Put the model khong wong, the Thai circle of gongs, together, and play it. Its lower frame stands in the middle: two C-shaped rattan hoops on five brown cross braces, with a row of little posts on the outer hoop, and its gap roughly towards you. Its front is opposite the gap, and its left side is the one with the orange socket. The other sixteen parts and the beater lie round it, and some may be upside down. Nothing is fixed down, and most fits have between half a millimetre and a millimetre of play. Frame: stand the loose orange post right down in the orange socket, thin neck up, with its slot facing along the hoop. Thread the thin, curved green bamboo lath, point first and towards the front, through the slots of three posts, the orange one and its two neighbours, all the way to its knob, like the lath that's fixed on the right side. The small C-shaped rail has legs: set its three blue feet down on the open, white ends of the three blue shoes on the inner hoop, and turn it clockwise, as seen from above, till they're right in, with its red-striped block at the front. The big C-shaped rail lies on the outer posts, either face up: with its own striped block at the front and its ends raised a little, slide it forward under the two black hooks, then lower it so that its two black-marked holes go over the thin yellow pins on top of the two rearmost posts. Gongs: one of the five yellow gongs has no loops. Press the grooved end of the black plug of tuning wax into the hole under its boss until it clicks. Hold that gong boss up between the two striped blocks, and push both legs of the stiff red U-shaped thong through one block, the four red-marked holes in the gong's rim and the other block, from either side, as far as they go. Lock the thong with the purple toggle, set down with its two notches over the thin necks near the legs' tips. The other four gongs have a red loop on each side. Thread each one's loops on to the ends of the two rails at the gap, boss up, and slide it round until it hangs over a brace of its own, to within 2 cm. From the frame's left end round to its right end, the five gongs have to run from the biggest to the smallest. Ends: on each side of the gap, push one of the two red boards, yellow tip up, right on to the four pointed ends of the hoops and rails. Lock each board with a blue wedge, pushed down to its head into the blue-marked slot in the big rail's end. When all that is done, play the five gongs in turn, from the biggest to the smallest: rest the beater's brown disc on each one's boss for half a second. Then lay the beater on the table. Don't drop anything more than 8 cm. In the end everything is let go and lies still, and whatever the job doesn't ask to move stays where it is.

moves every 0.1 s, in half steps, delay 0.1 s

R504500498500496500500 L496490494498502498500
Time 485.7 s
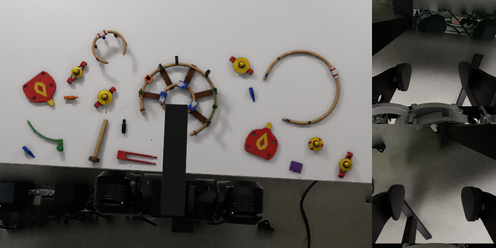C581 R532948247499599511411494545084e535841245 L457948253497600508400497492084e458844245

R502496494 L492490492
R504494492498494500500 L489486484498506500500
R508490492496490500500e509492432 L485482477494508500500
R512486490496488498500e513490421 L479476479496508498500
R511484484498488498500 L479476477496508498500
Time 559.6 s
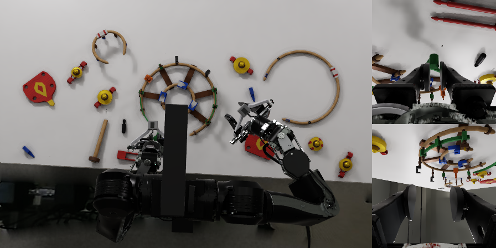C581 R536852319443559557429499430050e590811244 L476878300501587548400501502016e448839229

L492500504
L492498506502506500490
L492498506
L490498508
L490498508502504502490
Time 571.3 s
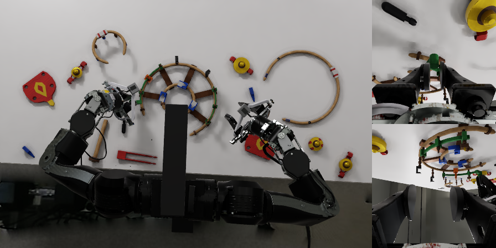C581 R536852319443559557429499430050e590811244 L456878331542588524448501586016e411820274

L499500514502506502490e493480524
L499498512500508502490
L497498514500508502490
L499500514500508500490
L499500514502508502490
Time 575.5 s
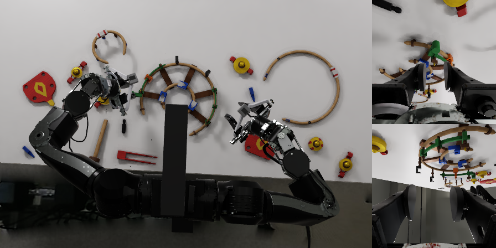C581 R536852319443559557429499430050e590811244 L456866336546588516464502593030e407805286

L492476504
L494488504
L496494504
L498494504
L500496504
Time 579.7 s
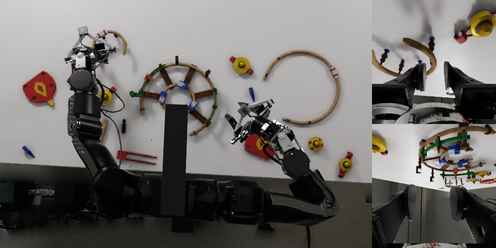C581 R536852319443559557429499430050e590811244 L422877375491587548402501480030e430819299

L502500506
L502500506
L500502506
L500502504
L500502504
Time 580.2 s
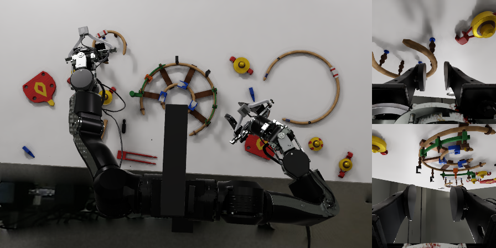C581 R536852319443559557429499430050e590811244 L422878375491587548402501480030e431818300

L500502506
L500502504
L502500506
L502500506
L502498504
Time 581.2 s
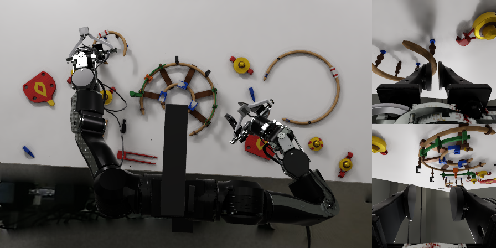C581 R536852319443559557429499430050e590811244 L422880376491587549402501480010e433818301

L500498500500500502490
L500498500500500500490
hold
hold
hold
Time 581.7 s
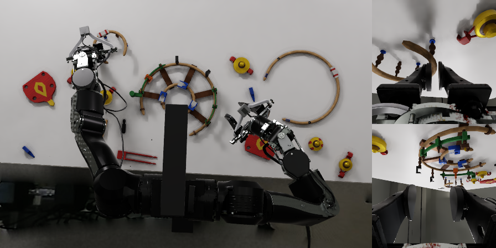C581 R536852319443559557429499430050e590811244 L422879376491587549402501480010e432818300

hold
L500488498
L500476496
L498468498
L492470494
L492470494
L494474496
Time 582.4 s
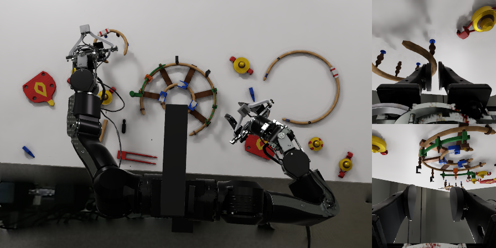C581 R536852319443559557429499430050e590811244 L423873375491587549402500482010e429819298

L494472498
L496470496
L496466496
L496468496
L494468496
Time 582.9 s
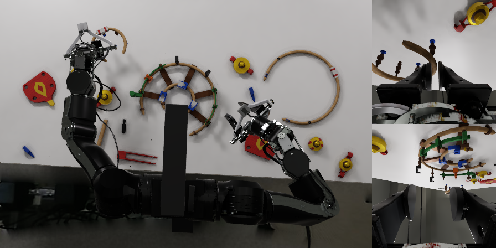C581 R536852319443559557429499430050e590811244 L423866374491587549402500481010e426818296

L494472496
L494482498
L496494500
hold
hold
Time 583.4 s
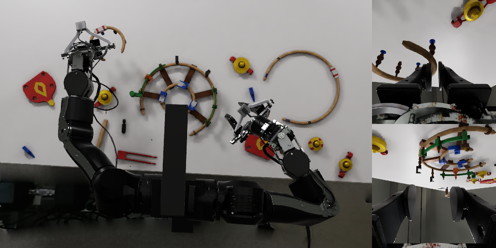C581 R536852319443559557429499430050e590811244 L423863374491587549402500481010e424818295

L504498500e500502498
L522494499500504500490e502504498
L550488494500514502490e504508496
L578484489502522504490e504510494
L601484480500530504490e506514492
L619484467500534504490e510516492
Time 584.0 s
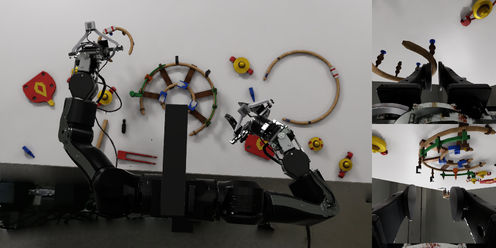C581 R536852319443559557429499430050e590811244 L435860371495587550400498493010e424819294

L628480457500536502490e510518490
L636480440500540500490e510518490
L631480428500540500490e509518488
L625482417500540498490e509518488
L612482413498538496490e509516488
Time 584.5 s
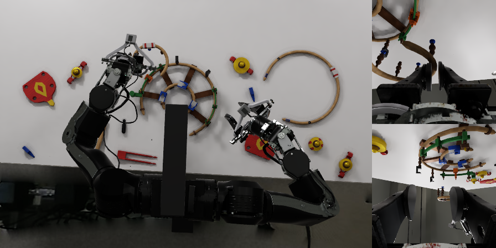C581 R536852319443559557429499430050e590811244 L467854355512587548404498527010e426823291

L596484414498532496490e508514490
L577484423500526496490e508512490
L557488438500522496490e506510492
L534492461500514496490e504506494
L515498483500506498490e502504498
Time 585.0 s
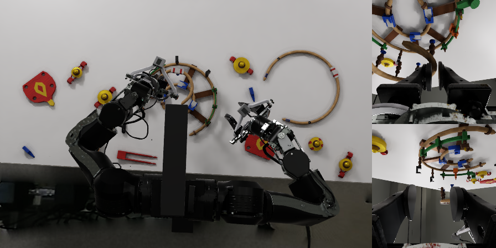C581 R536852319443559557429499430050e590811244 L481851341522586545410501543010e428825289

L506500494
L502502496
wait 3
L502522506e508512490
L503576512502498500490e524538463
L502626502e537558436
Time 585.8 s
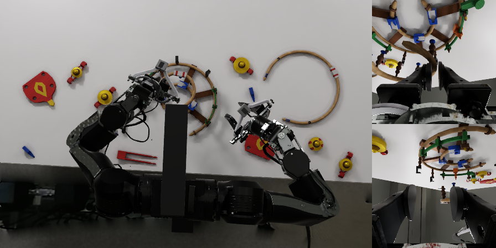C581 R536852319443559557429499430050e590811244 L482855343523585548410499544010e429828287

L501624480492500500490e533550437
L503572476490500500490e519526465
L502520492
L502498506
L500498506
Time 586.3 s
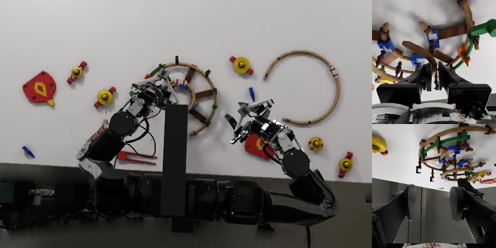C581 R536852319443559557429499430050e590811244 L482871339522587543410500544010e433834279

L500496506
L500496506
L500498506
L500498504
hold
hold
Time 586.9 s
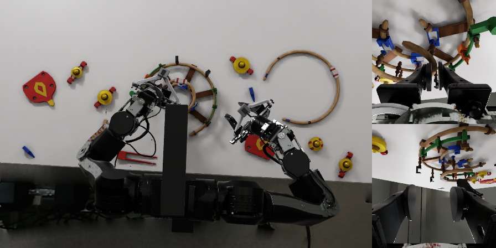C581 R536852319443559557429499430050e590811244 L482871340522587545410500544010e434834279

hold
L498504500500498500490
L500506500
L500510498500496500490
L500510496498494500490
L500512494498494500490
L500510494
L500510494498496498490
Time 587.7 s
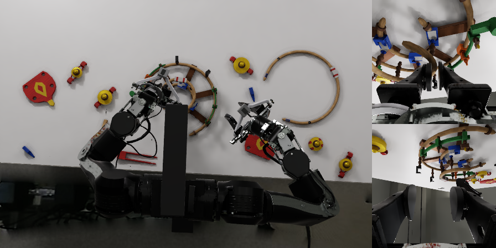C581 R536852319443559557429499430050e590811244 L482872340521586546409500541010e434835279

L500510496
L500510496
L500510496
L500508496
L502510494
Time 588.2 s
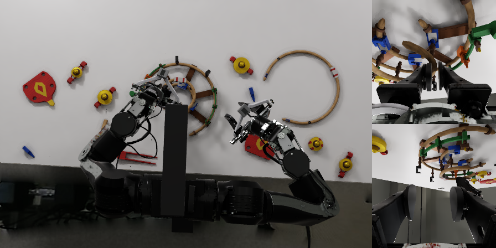C581 R536852319443559557429499430050e590811244 L482873340520586546408501540010e435835278

L502510494
L502510494
L500510494
L502510496
L502508494
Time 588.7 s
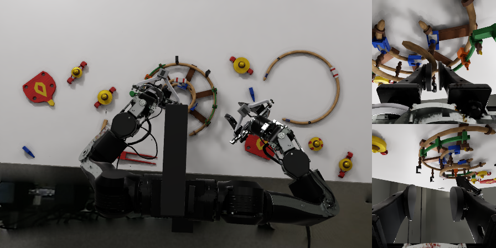C581 R536852319443559557429499430050e590811244 L482874340520586546408501539010e435836277

L502506494
L502504494
L502504494
L500504496
L500504496
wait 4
L500500502500506502490
L500500504500510502490
L500500506500512502490
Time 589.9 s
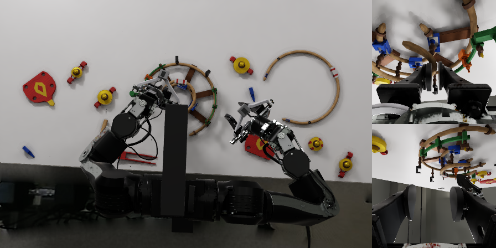C581 R536852319443559557429499430050e590811244 L483875340522587545409501542010e435835278

L498498508500510502490
L496498508500510502490
L498498508500510500490
L498498508500510500490
L500500508500510502490
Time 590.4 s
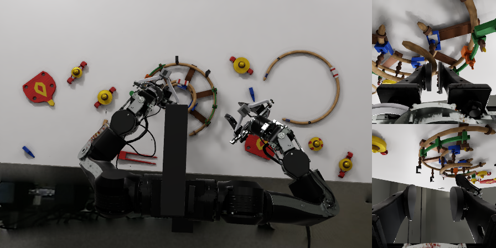C581 R536852319443559557429499430050e590811244 L483875341526587542413501550010e434834279

L500500508500510502490
L502498506502510500490
L502498506502512500490
L502498506500512500490
L502498506500512500490
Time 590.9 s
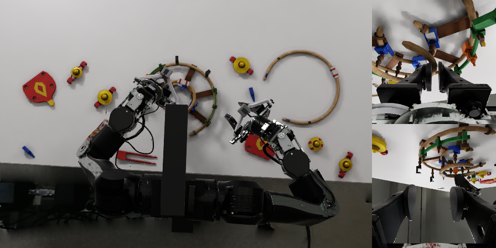C581 R536852319443559557429499430050e590811244 L484875342529587540418501558010e433833281

L502498506500510500490
L504498506500510500490
L504498506500512500490
L504498506500512500490
L504498506500510500490
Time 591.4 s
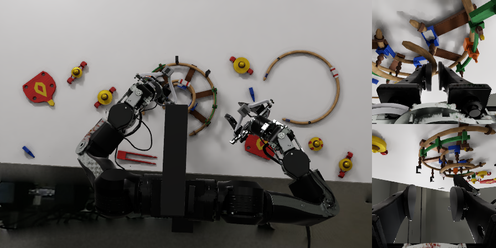C581 R536852319443559557429499430050e590811244 L484875343532587537423501564010e433832283

L504498504502508500490
L504498502502506500490
L504498502
L504498502
hold
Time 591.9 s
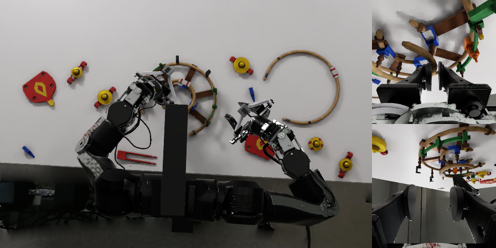C581 R536852319443559557429499430050e590811244 L484875343533587536425501566010e433832284

hold
hold
hold
hold
L500500500500500500516
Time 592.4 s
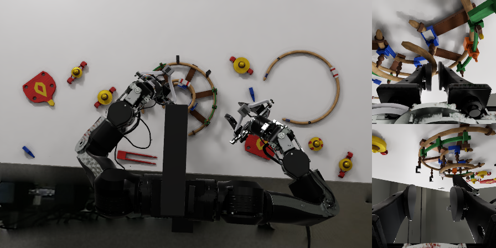C581 R536852319443559557429499430050e590811244 L484875343534587536426501567010e433831284

L500500500500500500516
L498500500500498500513
hold
hold
hold
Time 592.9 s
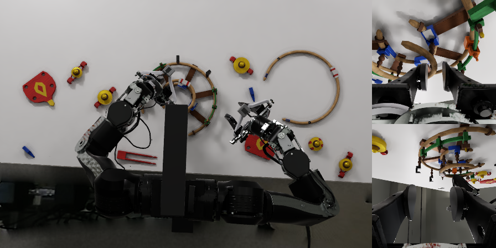C581 R536852319443559557429499430050e590811244 L485875343534587536426501568025e433831284

hold
L498490498
L498476498
L498468496
L494466500
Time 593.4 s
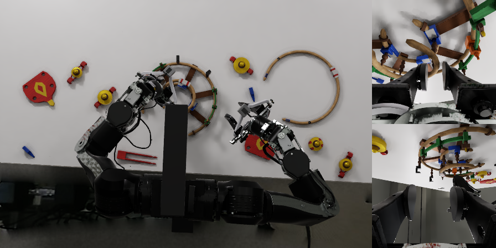C581 R536852319443559557429499430050e590811244 L485872342534587536426501568025e432831284

L492466502
L494464502
L492464502
L494464502502498500500
L492466502
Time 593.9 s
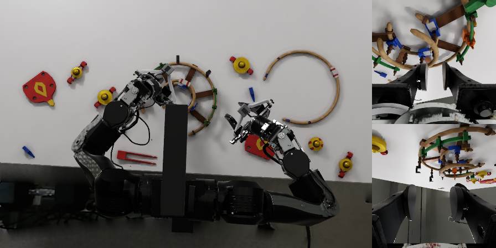C581 R536852319443559557429499430050e590811244 L484865342534587536426501567025e430830285

L494464502
L494476502
L496488504
L496498502
hold
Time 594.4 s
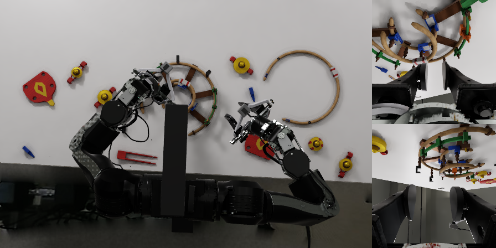C581 R536852319443559557429499430050e590811244 L483861342534587537426501567025e429828286

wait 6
R506502506498504500500e500500502
R527510521496514500500e498502504
R556522540494530500500e498504506
R586534556492544500500e496506510
R613542565492556500500e495510512
R639548566490566500500e493512516
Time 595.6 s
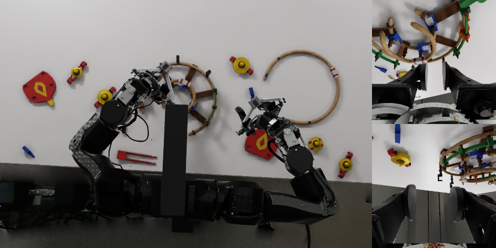C581 R552859328461563567412496452050e589811246 L483861342534587537426501567025e429828286

R657550557490574500500e493512518
R670552543490578500500e493512520
R675554523488580501500e491512520
R674554501488580501500e491512522
R661550481488576501500e491510520
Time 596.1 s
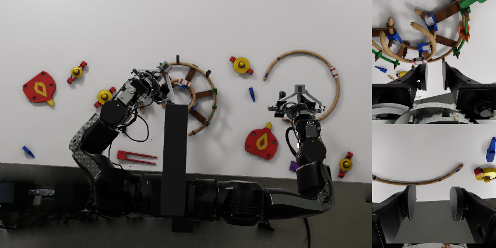C581 R597874335513571569403495524050e588814250 L483861342534587537426501567025e429828286

R645546466488570499500e491510520
R622538459490562498500e493508518
R594530458492552500500e493506516
R569524463494540500500e495506512
R539514478498524500500e496504508
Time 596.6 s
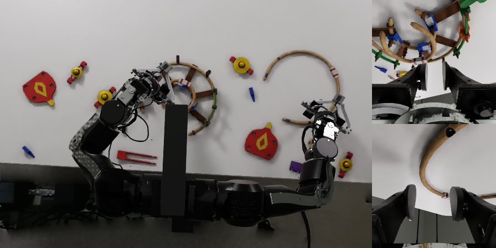C581 R622881325541576551422500562050e586815254 L483861342534587537426501567025e429828286

R514506493500510502500e498502504
hold
hold
hold
hold
R498500500500500500482
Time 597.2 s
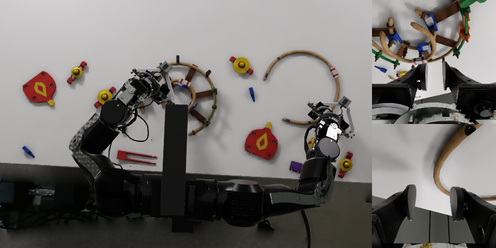C581 R624882324543576549425500566050e586816255 L483861342534587537426501567025e429828286

R500500500500500500482
R500500500500500500490
hold
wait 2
R500508502
R500516502
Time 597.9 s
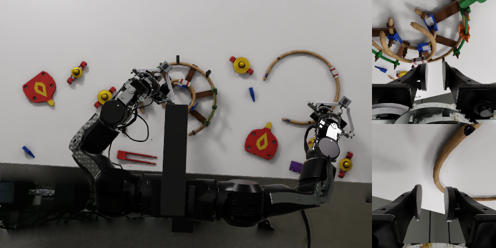C581 R624882324543576549425500566033e586816255 L483861342534587537426501567025e429828286

R500518502
R498516504
R500516504
R500514504
R500512502
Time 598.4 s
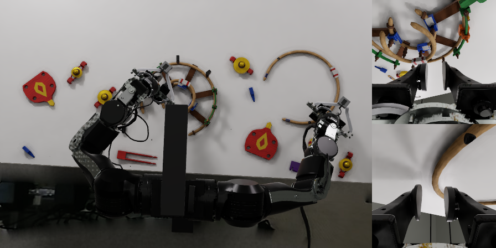C581 R624886325543576549426499567033e584818257 L483861342534587537426501567025e429828286

R500510502
R500510502
R502510502
R500508502
R500508500
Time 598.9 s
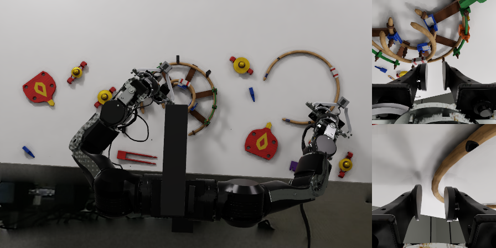C581 R624888326543576549426499567033e583818259 L483861342534587537426501567025e429828286

R500506502
R500504500
R500504502
R500506500
R500506500
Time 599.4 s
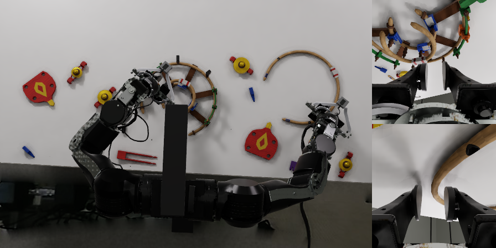C581 R624890326543576549426499567033e582819260 L483861342534587537426501567025e429828286

R500506500
R500506500
R500508498
R498508498
R498510496
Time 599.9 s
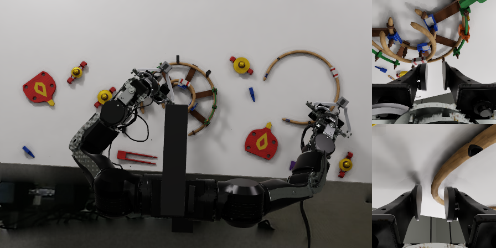C581 R625890326543575550426499567033e582819261 L483861342534587537426501567025e429828286

R496510496
R496512496
R496510496
R494510494
R494510494
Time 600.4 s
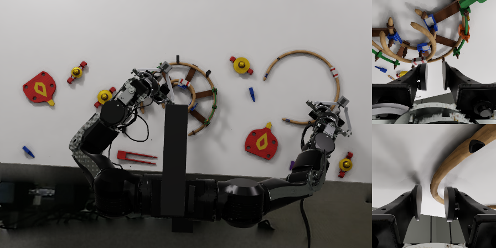C581 R625890327544574551426498567033e581819262 L483861342534587537426501567025e429828286

R494510494
R494510494
R494510492
R494508494
R494508494
R494508494
R494508494
R494508494
R494508494
R494508494
R496498492
R498488490
R501490488
